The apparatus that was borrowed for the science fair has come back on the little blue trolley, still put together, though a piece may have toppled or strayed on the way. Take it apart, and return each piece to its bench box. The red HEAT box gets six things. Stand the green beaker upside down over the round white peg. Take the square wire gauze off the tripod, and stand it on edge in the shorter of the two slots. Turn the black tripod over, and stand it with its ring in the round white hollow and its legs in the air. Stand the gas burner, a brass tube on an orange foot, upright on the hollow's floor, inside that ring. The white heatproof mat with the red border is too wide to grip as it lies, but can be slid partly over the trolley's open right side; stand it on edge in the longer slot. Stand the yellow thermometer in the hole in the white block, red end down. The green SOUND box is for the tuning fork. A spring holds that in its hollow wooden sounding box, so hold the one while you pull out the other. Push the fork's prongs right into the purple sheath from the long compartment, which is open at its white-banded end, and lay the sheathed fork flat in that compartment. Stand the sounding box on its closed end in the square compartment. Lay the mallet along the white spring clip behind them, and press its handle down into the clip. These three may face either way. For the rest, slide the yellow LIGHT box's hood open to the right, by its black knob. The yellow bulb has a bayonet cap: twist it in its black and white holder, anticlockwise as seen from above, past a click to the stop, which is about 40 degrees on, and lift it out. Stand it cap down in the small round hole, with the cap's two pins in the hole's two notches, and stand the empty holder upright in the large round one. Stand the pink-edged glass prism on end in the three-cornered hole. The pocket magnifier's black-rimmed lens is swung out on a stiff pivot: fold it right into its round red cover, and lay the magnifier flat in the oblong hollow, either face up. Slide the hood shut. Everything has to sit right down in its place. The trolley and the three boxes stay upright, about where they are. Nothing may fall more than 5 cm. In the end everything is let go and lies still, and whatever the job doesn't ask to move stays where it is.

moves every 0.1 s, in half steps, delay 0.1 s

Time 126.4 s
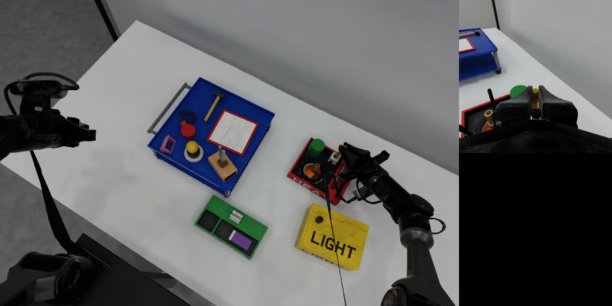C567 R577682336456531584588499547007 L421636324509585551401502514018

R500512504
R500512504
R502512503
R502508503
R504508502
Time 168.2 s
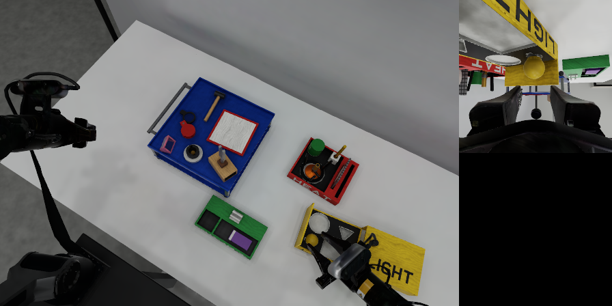C567 R553686274448547572419502441042 L421636324509585551401502514047

R443380522520496507507
R437382518518496508500
R431384512518496508500
R426386508516494507500
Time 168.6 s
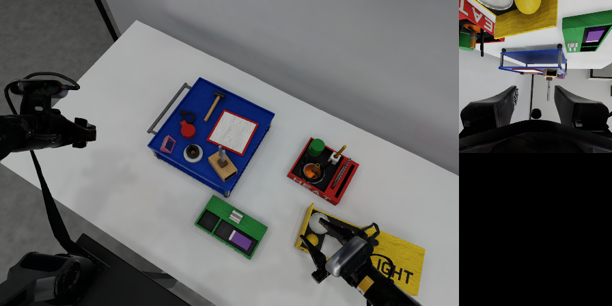C567 R544667278445538574421507439052 L421636324509585551401502514047

R420390502515494510500
R415392496513494511500
R410396492509494511500
R409400491507494512500
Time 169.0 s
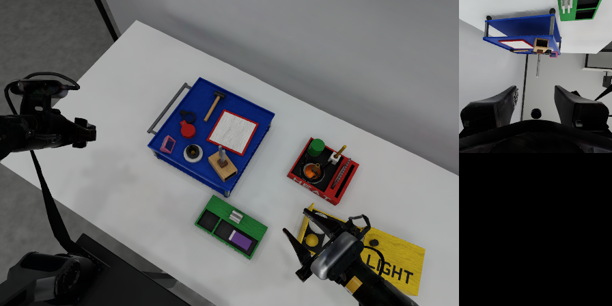C567 R531649279440530574425510435052 L421636324509585551401502514047

R409406491504496511500
R408408493503498512500
R406408506498502513500
R405410516495506515500
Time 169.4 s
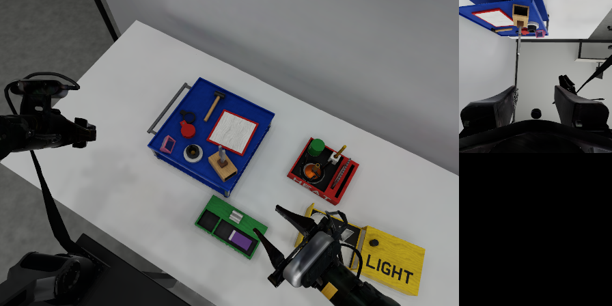C567 R515635277435525571428507431052 L421636324509585551401502514047

R416426530490512515500
R429442541487516514500
R438454545486518513500
R444470556484522509500
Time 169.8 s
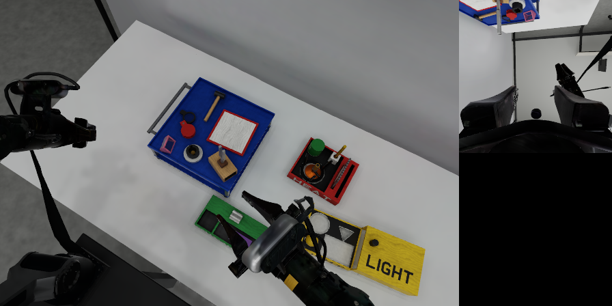C567 R499624281435525572425500433052 L421636324509585551401502514047

R448488565482524508500
R451498570482526508500
R451510570482526508500
R450516569483524507500
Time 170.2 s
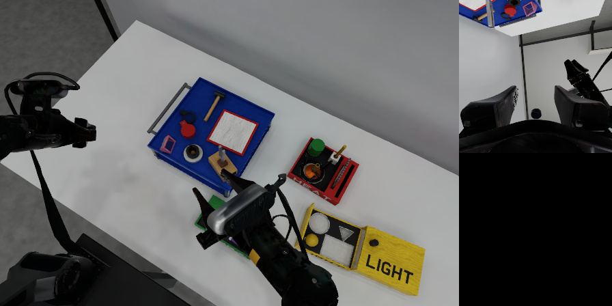C567 R490622291443529577418492443052 L421636324509585551401502514047

R449520564483522507500
R450528561485522506500
R451534559486522504500
R452538556488520503500
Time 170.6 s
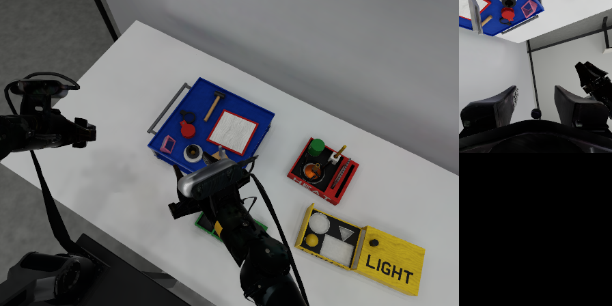C567 R480626302451535580413485453052 L421636324509585551401502514047

R498534545490528494500
R545528534491534489500
R557516522496532489500
R527524531496528493500
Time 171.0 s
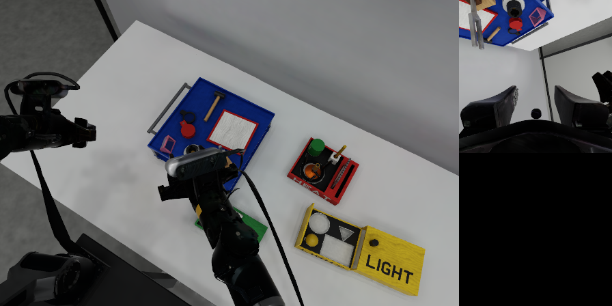C567 R479633309463542583407486466052 L421636324509585551401502514047

R493538539495524496500
R474546543495522496500
R467556538495520496500
R470560536495522496500
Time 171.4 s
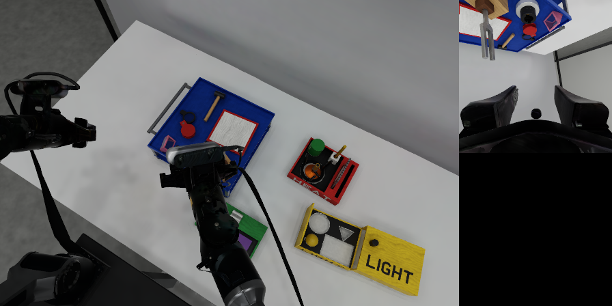C567 R478640315475545586403488478052 L421636324509585551401502514047

R475558533495524499500
R486562531497526495500
R491566528496528493500
R494564525496528493500
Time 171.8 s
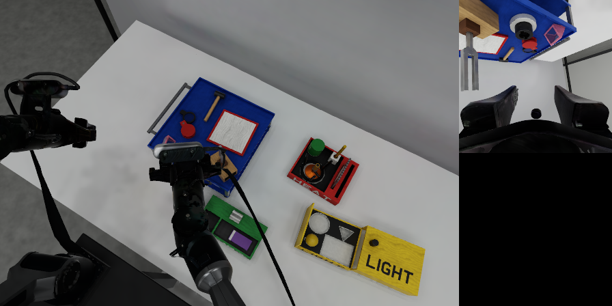C567 R473652321486549586401490489052 L421636324509585551401502514047

R499562519498526492500
R503558512498524492500
R505550509499522494500
R506538506500520493500
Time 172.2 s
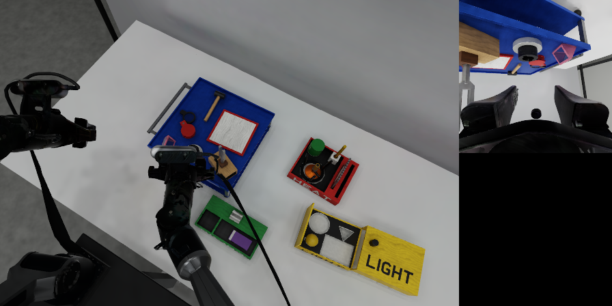C567 R472665324499551586400495502052 L421636324509585551401502514047

R505524504501516495500
R504516502502514496500
R505510501501512497500
R504508500501510497500
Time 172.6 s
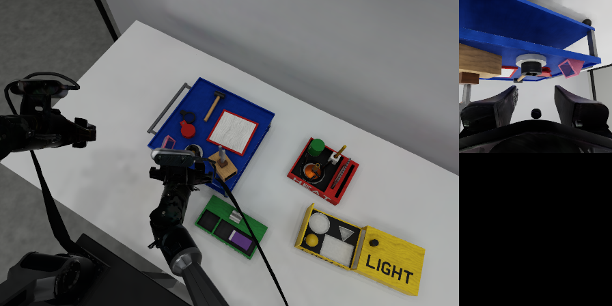C567 R472671325507551586400498509052 L421636324509585551401502514047

R504508500501508497500
R503510498501508497500
R503510498501508497500
R503508498502508499500
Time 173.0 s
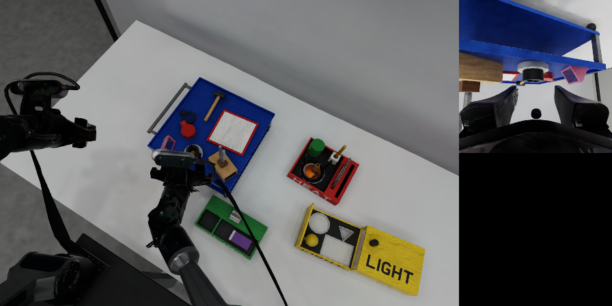C567 R472674325510551585401500512052 L421636324509585551401502514047

R503500498502508499500
R503492498502506499500
R502488499
R502488499
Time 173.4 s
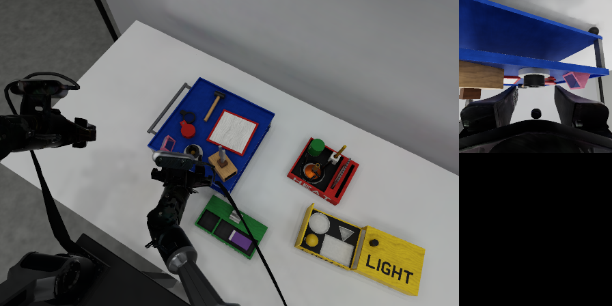C567 R472676325512551585401500514052 L421636324509585551401502514047

R502490499
R503492498
R501494497
R501496497
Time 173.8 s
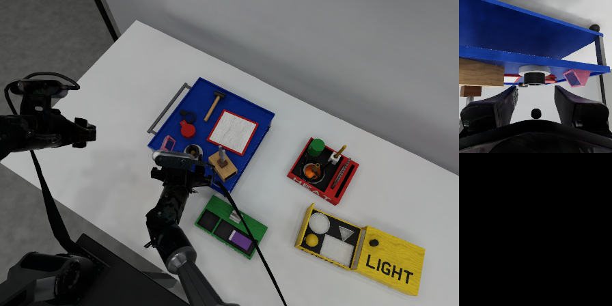C567 R473675325513551585401500515052 L421636324509585551401502514047

R500496500
hold
hold
hold
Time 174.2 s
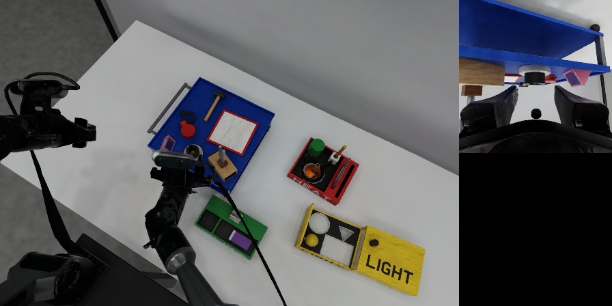C567 R473675325513551585401500516052 L421636324509585551401502514047

hold
R504506514
R507512528501498502500
R510518533
R514522531498496501500
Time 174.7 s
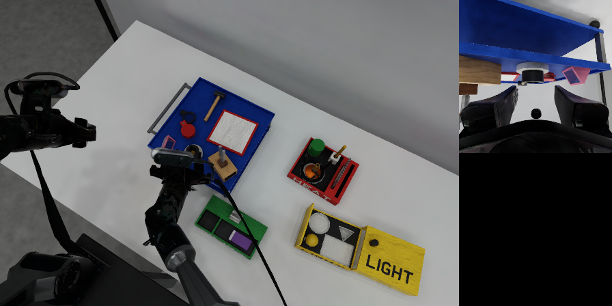C567 R472675327513550586401500515052 L421636324509585551401502514047

R508522525
R503518521
R500514521
R499514519
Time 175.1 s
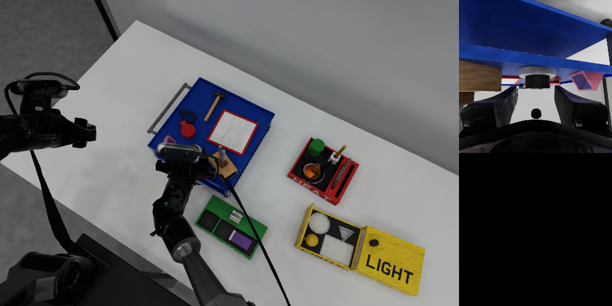C567 R474678331513551585401500515052 L421636324509585551401502514047

R501512518
R501510509
R498506501502500499500
R497506499
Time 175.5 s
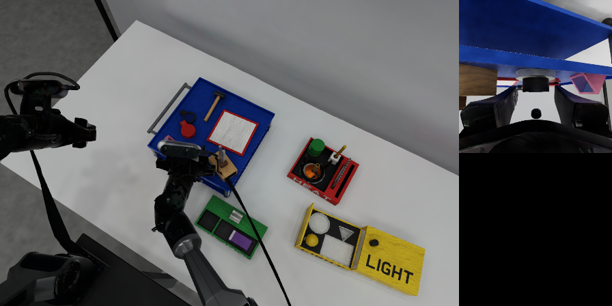C567 R474679333513551585401500515052 L421636324509585551401502514047

R497506499
R495506499
R497506499
R498506501
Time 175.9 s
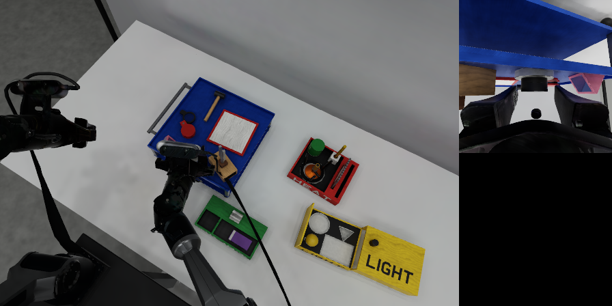C567 R474678333512550586401500514052 L421636324509585551401502514047

R498506501
R497506499
hold
hold
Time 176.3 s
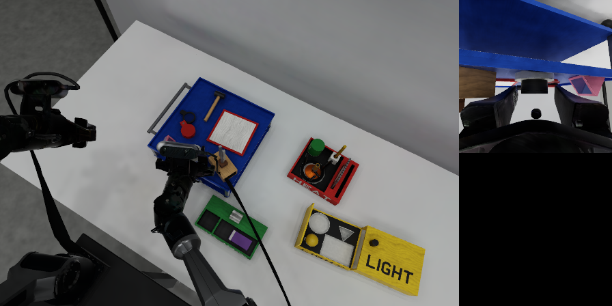C567 R474679333513550586401500514052 L421636324509585551401502514047

hold
hold
R500500500498500501460
R500502500498500501460
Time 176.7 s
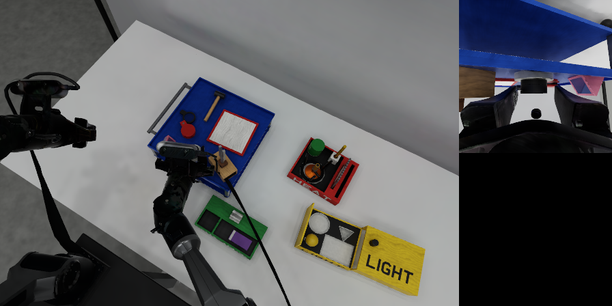C567 R473679333513550586401500514045 L421636324509585551401502514047

R500500500500500500463
R500500500498500501467
R502500499498502501467
R502500499500500500467
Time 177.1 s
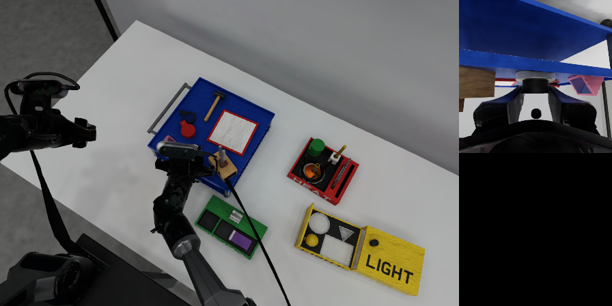C567 R473679333512550586401500514034 L421636324509585551401502514047

hold
hold
hold
hold
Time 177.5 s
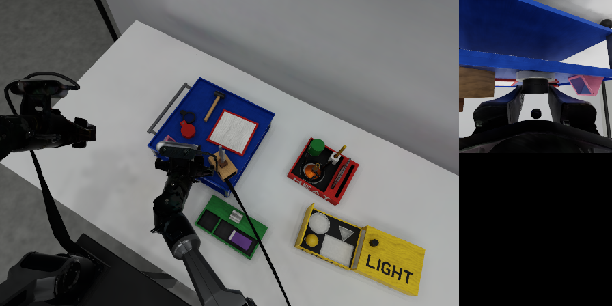C567 R473679333512550586401500514034 L421636324509585551401502514047

R495472499502496499490 L506506503499510505511
R486442499503490501490 L516512507494520510511
R484442500504490502490 L514512508494520510506
R484420505510488501490 L517514509493522511500
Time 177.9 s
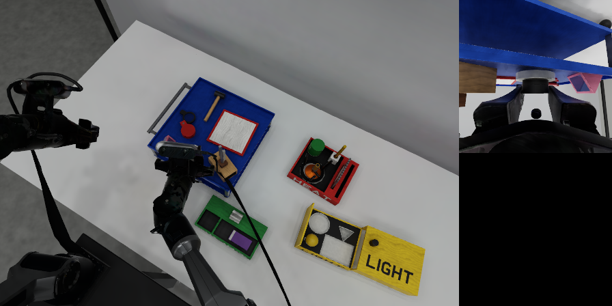C567 R473677332511550586401501513034 L422637324509586550402500519057

R489408509512488497490 L518514508494524513500
R492400509515486494490 L521516509492528514500
R496420509513490495490 L515512505493520511500
R492418507514486496490 L515512505493520511500
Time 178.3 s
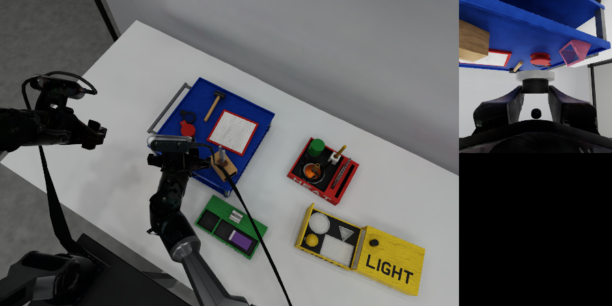C567 R471665333506546588400501506034 L424639326511588547405495531058

R491412505515484494490 L517514506493524511500
R488400503518480492490 L520518507492528514500
R490418503515484494490 L514514504493522511500
R494416501517484493490 L514514504493522511500
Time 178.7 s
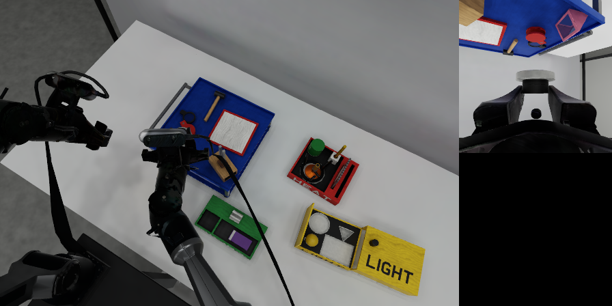C567 R469654333500540591400503498034 L427640327512590543410491543058

R500412500516482491490 L517516506493524511500
R501400497519480489490 L520518507492528514500
R500418500516484491490 L515514505493520511500
R508416498517484490490 L514514504493520511500
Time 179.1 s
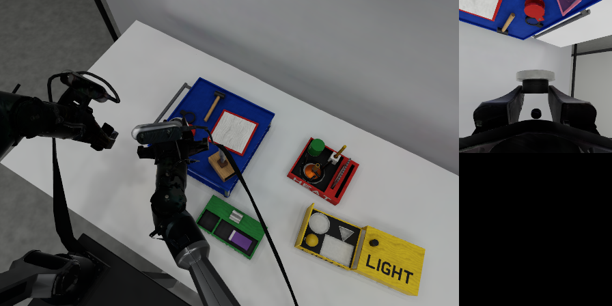C567 R468643333492534594401508489034 L429642328512591539416488553058

R515414494518482487490 L515516505493524511500
R521404492519478484490 L520520507491528512500
R516420495515484489490 L515516505493522511500
R528422493515486486490 L516516504493522511500
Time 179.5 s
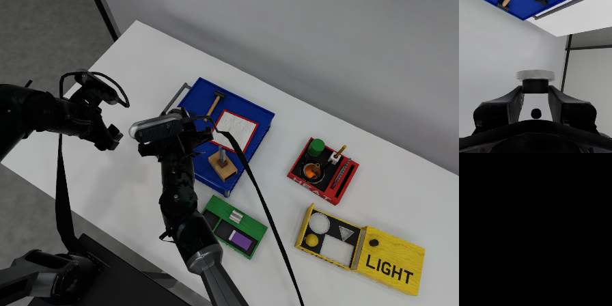C567 R470632332485528595403515480034 L432645329512593535424486563058

R542426489517486481490 L516518504493524511500
R553422488516484477490 L519520505491528512500
R568428486515484475490 L522522506491530512500
R578438483513484471490 L522522506492532514500
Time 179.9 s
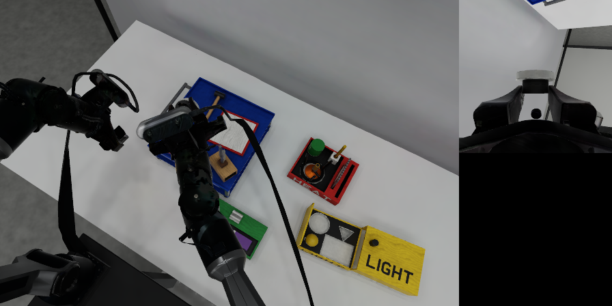C567 R477622330480524595407526473034 L434647330512594531433484573058

R581452480512484470490 L522524506492532514500
R525464479511474482490 L525528506490536515500
R466470473509464495490 L528532509488540516500
R451478475505468501490 L519524505491530512500
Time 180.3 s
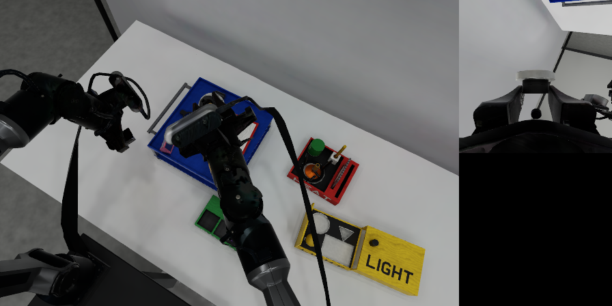C567 R487617328472523593415539465034 L438651332511596526448483584058

R492488475504478495490 L516522504493528511500
R540494477505486488490 L518522503492528509500
R575496482504492484490 L521524504491530512500
R588504484502494483490 L524528505491532512500
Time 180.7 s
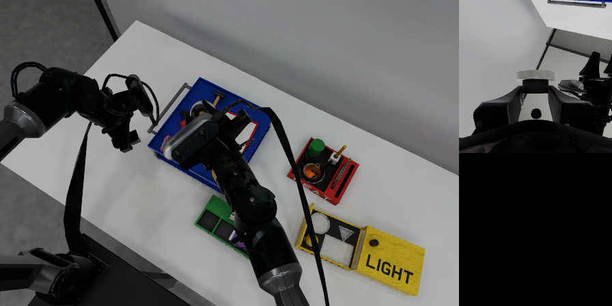C567 R486618323461524589422543454034 L441654334510597521463484592058

R581512480499494487490 L524528505491532512500
R571518479498492485490 L521528504490530511500
R569524479496492486490 L521530504490532511500
R568528477496494489490 L521530504490532511500
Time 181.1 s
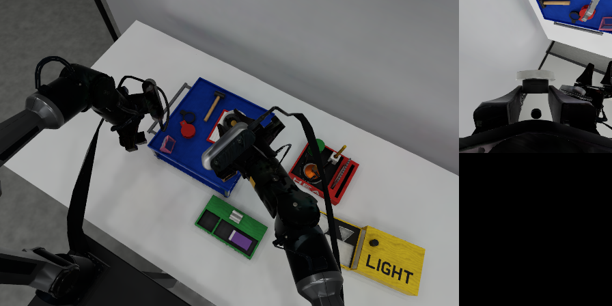C567 R500623321461530587427548451034 L445658336509598517479485597058

R565530476496494489490 L522532501488532512500
R562534475493494492490 L522532501488532512500
R561536474492492493490 L522534501490532511500
R557538471493492495490 L520532502490532511500
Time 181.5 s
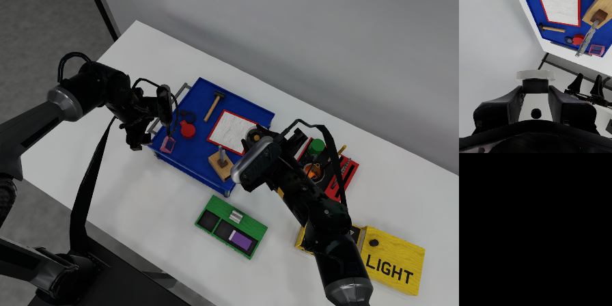C567 R512631316460538584432549446034 L449663337507599511496489599058

R556540470492494498490 L520534502490532511500
R554542469490494499490 L520536502490534511500
R552540470489494502490 L519536501490532511500
R552540470489496504490 L518534499490530511500
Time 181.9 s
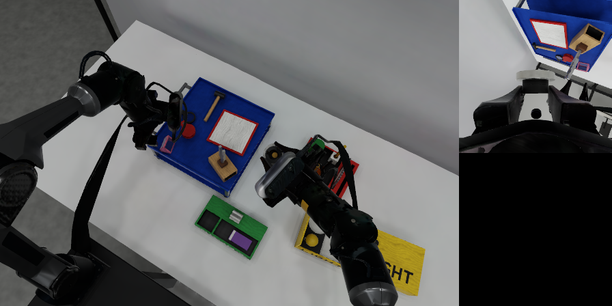C567 R522640311458545579434545440034 L452668339505600506513493599058

R553544467487496505490 L518532499489528509500
R551548468488496507490 L515530498491526508500
R550552466486498508490 L509520495492518507500
R547558466485498511490 L503510494494510506500
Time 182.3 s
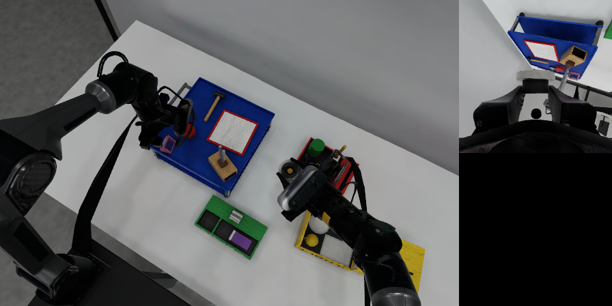C567 R531647305456550575433538436034 L455673340502600502527497596058

R547560466484498512490 L500504493496506505500
R547560466484500516490 L499504494496504505500
R546560464485502518490 L499504494495504503500
R544558465485502518490 L500504493495504503500
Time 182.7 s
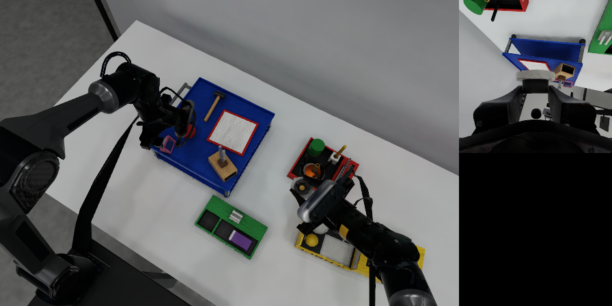C567 R539658299453554570430526433034 L455673340502600502529498596058

R545558467484504521490 L500504493
R546558468485506525490 L500504496
R544556468485506525490
R542558473486508527490
